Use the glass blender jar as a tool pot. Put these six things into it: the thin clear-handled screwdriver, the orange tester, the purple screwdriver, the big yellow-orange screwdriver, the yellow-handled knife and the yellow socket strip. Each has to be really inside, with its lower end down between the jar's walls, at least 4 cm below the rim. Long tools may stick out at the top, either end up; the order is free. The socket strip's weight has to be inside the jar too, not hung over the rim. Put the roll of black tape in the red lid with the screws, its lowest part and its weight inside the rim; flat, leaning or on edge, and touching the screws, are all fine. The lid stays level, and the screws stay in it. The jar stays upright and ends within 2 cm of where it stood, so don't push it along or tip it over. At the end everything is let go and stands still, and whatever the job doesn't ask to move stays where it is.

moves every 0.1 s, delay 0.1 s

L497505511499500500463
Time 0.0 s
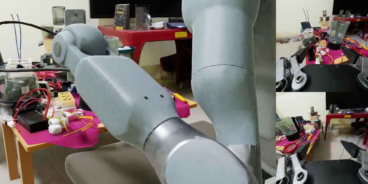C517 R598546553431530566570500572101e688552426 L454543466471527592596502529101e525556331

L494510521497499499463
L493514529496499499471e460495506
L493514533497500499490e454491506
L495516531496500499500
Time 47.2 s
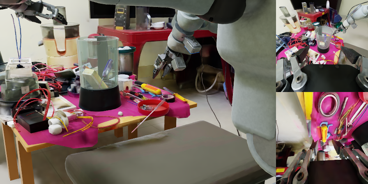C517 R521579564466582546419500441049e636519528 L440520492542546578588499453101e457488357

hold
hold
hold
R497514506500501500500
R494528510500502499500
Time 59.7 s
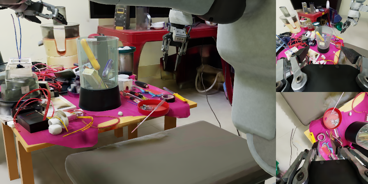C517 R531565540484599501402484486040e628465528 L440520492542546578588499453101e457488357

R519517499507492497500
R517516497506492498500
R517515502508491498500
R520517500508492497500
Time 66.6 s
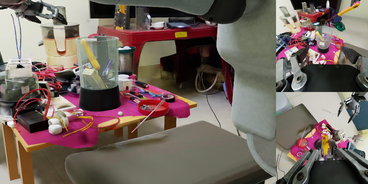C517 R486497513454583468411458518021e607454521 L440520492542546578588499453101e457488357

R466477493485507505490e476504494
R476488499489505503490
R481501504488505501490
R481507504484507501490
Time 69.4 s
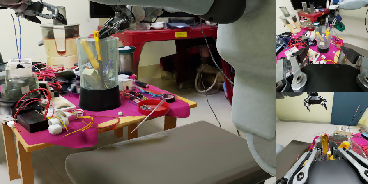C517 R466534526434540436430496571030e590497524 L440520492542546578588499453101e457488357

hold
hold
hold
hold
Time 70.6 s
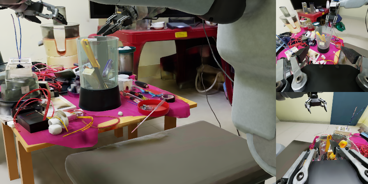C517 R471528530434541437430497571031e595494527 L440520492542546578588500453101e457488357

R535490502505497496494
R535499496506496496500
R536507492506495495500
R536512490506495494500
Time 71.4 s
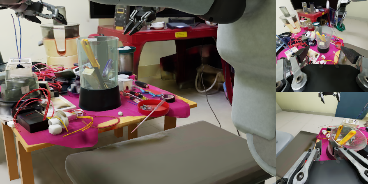C517 R494534528446558439423496564026e613487531 L440520492542546578588500453101e457488357

R516517494504497497500
R514517493504497497500
R517525494505497496500
R522531493506496494500
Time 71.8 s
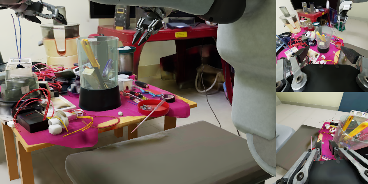C517 R501543526452565441421496561026e618486532 L440520492542546578588500453101e457488357

R514520495504497496500e505492500
R513519495504497497500e505492500
R517525496506497496500
R522532493506497494500
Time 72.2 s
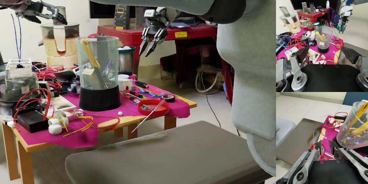C517 R507552524458572444418497558026e621484532 L440520492542546578588500453101e457488357

R514519494503498496500
R513518494503497497500
R517525495505497496500
R520530494506497495500
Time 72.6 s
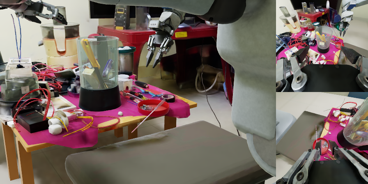C517 R514562522464577448416498555026e623484532 L440520492542546578588500453101e457488357

R514520494504497496500
R511516495503498497500
R510515497503498498500
R511515497502498497500
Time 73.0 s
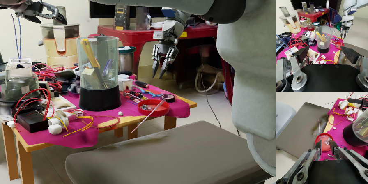C517 R519569521469582451415499552026e624484532 L440520492542546578588500453101e457488357

R509512497502498498500
R507510497
R506508497501499499500
R505508499501499498500e498494499
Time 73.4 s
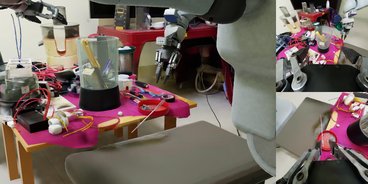C517 R521573520472583452414499550026e625484532 L440520492542546578588500453101e457488357

R504507499e497494499
R504506499502499499500
R505506499
R503504499
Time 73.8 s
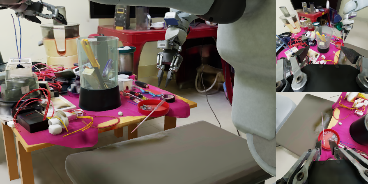C517 R523576519473584453413500550026e625483532 L440520492542546578588500453101e457488357

R502502501
hold
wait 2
R499515497501500499500
R496529493
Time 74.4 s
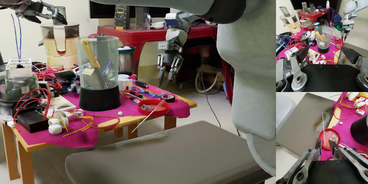C517 R523578519473585454413499550026e624484532 L440520492542546578588500453101e457488357

R497527492
R498522494
R496521497
R498520494
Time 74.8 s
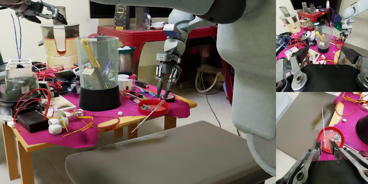C517 R521588516474585454413500550026e622488532 L440520492542546578588500453101e457488357

R498515496
R498508499e498510500
R499506499e499509500
R498502499
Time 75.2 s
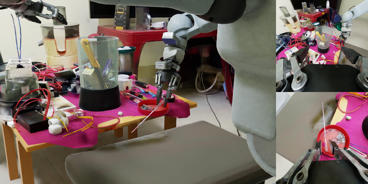C517 R521593515475585454413501549026e620491533 L440520492542546578588500453101e457488357

R498499501
R498499502501500500474
R498499501501499500474
R498498501500500500484
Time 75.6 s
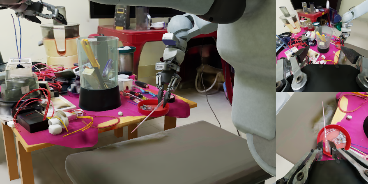C517 R521593515475585454413500549009e620492533 L440520492542546578588500453101e457488357

R499498501500500500492
R499498501500500501492
R499499500500500500492
R502487503
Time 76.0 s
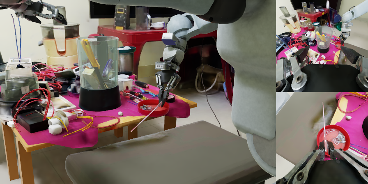C517 R521593515474585454413500549009e620491533 L440520492542546578588500453101e457488357

R504474506
R504459512
R506453512
R503470508e511492500
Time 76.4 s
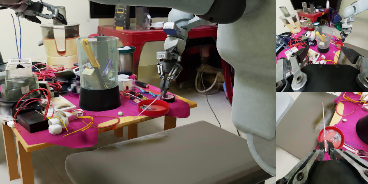C517 R523579519475585454413501549009e623487532 L440520492542546578588500453101e457488357

R500489502e506501500
R501502497
R501501498
hold
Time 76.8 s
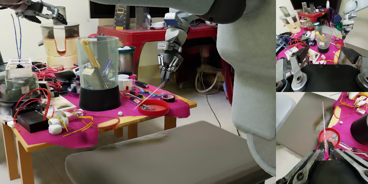C517 R523577519475585454413501549009e625484532 L440520492542546578588500453101e457488357

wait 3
R496488505503499502492
R491475510507498503492
R484457515511497504492
R480448517513496505492
R479444517514495505492
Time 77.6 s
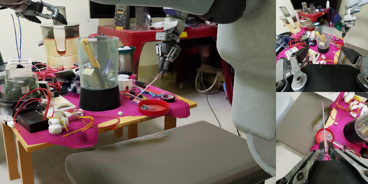C517 R519563525472589465411490545009e625477531 L440520492542546578588500453101e457488357

R480445518514496505492
R480446517514496505492
R481446518514496505492
R481445518514497505492
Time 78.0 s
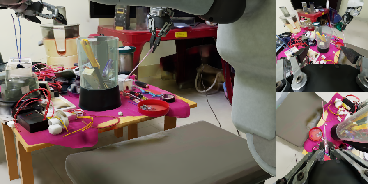C517 R512545531469593479410478538009e623467529 L440520492542546578588500453101e457488357

R481444519514497506492
R481444518514497506492e495478491
R481444519514496505492
R480444518514496505492
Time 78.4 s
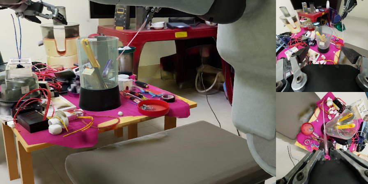C517 R504521539462592498410464526009e621456524 L440520492542546578588500453101e457488357

R480444519515497506492
R480444520516497506492
R478445520517497506492
R477454521518497504492
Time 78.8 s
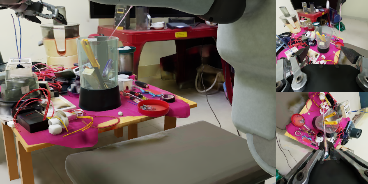C517 R496499547455588516413453513009e617448519 L440520492542546578588500453101e457488357

R478463521519496503492
R481481516519496501492
R484495511519496499492
R486516497518494495492
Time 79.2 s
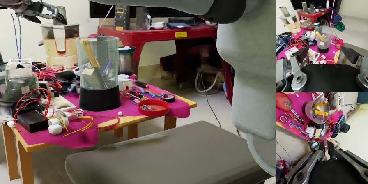C517 R489489554451580534414449497009e613442515 L440520492542546578588500453101e457488357

R488528487517492494492
R491535482515492493492
R494536482514493493492
R495529484511494494492e490507502
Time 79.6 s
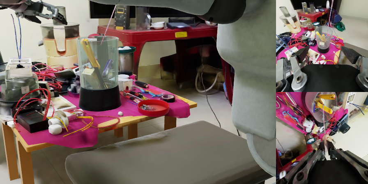C517 R484499550453574548412459478009e610441513 L440520492542546578588500453101e457488357

R496529484510494494492e489510504
R493532483510494495492
R493533482510494495492
R494534484510494495492
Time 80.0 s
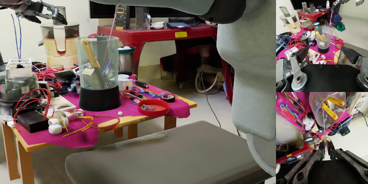C517 R481512544454568557412471464009e603444514 L440520492542546578588500453101e457488357

R493533486510494495492e481513502
R493535484510495495492e479518504
R496525488505497497492
R495520490504497497492
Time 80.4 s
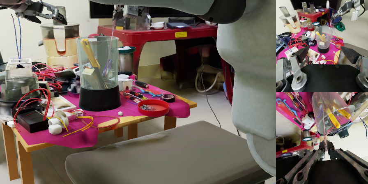C517 R479523538453563562413481455009e597448514 L440520492542546578588500453101e457488357

R494516496505498498492
R493519493504497498492e488517505
R495515496503498499492e493519508
R497513496501499499492
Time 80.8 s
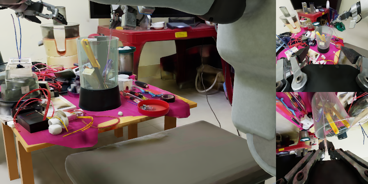C517 R476529537453560565414485451009e592451514 L440520492542546578588500453101e457488357

R497509496502499499492
R497507497
R498509498502499499492e496515506
R498508498e497517508
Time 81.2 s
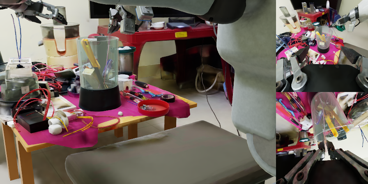C517 R475531536452558566415487449009e590455515 L440520492542546578588500453101e457488357

R498510496501499499492
R498505498
R500503499501500500514
R501501501500500500512e501505503
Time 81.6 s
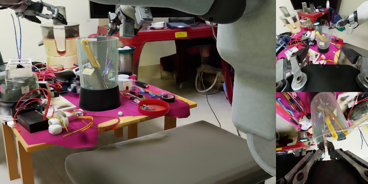C517 R474533535452558566415488449009e589458516 L440520492542546578588500453101e457488357

R501501500500500499510e501505503
hold
hold
hold
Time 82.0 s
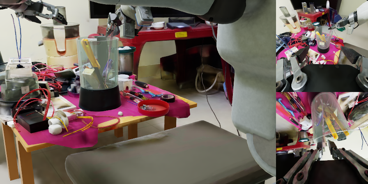C517 R475533535452558566415488449019e589459517 L440520492542546578588500453101e457488357

hold
hold
hold
hold
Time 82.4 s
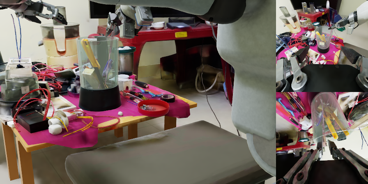C517 R475533535452558566415488449019e590459517 L440520492542546578588500453101e457488357

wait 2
R503490494
R507481489
R518480493499495499540
R530487501498491497540
R531493506497493497540
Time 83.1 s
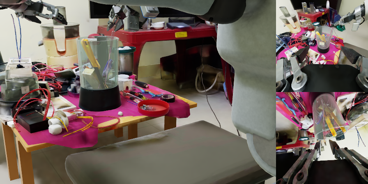C517 R480527533451559564417489446039e595456518 L440520492542546578588500453101e457488357

R526506502497491495530e538506514
R526518502497488493518e537512515
R526522504496490493509
R523524503497491493500
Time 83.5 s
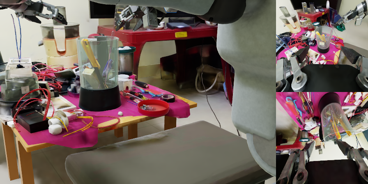C517 R492531536447566553425493434077e613458524 L440520492542546578588500453101e457488357

R522528504497490492500
R523530505496491492500
R522530506496492493500
R521531505497491492500
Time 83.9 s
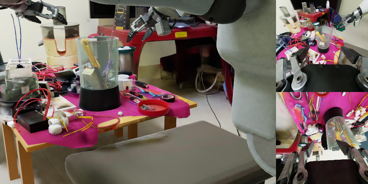C517 R499541538448574543434497425077e622461527 L440520492542546578588500453101e457488357

R522531505497491492500e519516506
R521530506496491493500e518517506
R521531507496491493500
R520529507496492492500
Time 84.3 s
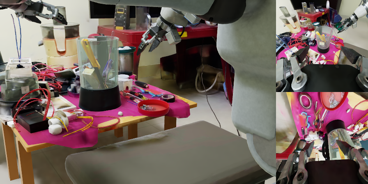C517 R507553540451581532446500416077e629466528 L440520492542546578588500453101e457488357

R522530506496492492500
R522530508497491492500
R522530508496492492500
R521530507496492492500
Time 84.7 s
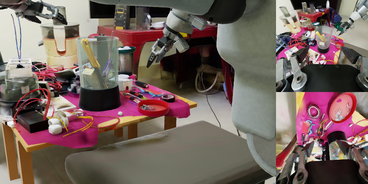C517 R516565542457588522458502409077e632468529 L440520492542546578588500453101e457488357

R521528507496492493500e499494498
R521527506496493493500e496489497
R515516507499495495500
R511513506499496496500
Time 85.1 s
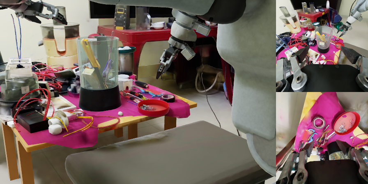C517 R523574544463592514467501405077e632467529 L440520492542546578588500453101e457488357

R510513503498496496500e491488496
R511514503498497496500e488483495
R510510505500497497500
R508508505500498498500
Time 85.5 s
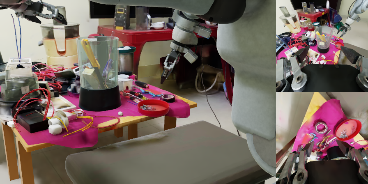C517 R526578545466594510472500404077e629464528 L440520492542546578588500453101e457488357

R506507502499498498500e488486495
R506507501499498498500e484481493
R506506504500498498500
R507506504499498498500
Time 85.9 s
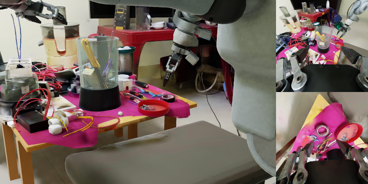C517 R528581545468594508476500403077e625459526 L440520492542546578588500453101e457488357

R505505502e487487494
R503503501e487487494
R502501503
R502501501
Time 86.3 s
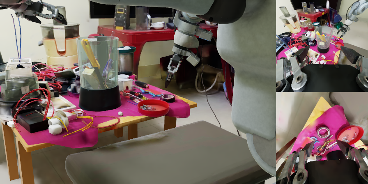C517 R529582546469595507477499403077e622456525 L440520492542546578588500453101e457488357

hold
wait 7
R501515501
R502530501501500499500
R504526501e483506501
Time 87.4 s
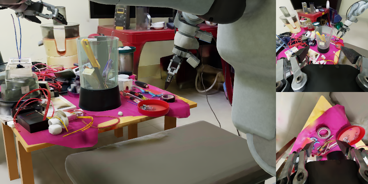C517 R529588546469595507477500403077e620458525 L440520492542546578588500453101e457488357

R501517500e484501499
R499515504
R500517503
R501514501
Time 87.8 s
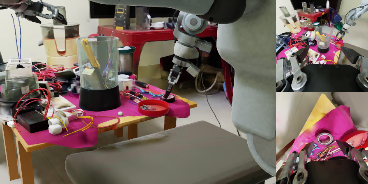C517 R530595546470595507477500403077e616460526 L440520492542546578588500453101e457488357

R499507502e491500498
R500505502e491497497
R500502502
R500500502
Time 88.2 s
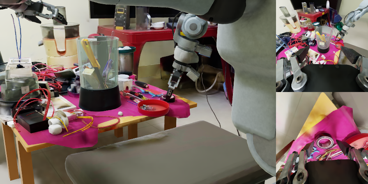C517 R530597546470595507477500403077e613461526 L440520492542546578588500453101e457488357

R499499501500501500460
R499500501500500500460
R499500501500500500460
R500500501500500500460
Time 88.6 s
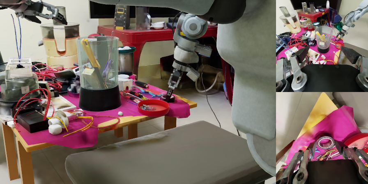C517 R530597546470595507477500403060e613461525 L440520492542546578588500453101e457488357

R500500500500500500460
R500500500500500500460
R500489500
R500479500
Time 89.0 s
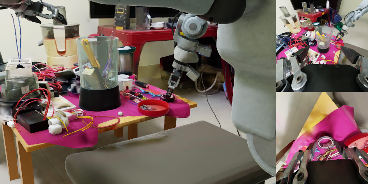C517 R530596546471595507477500403060e614459525 L440520492542546578588500453101e457488357

R499465500
R499460498
R498473499e503480490
R498490498e497490495
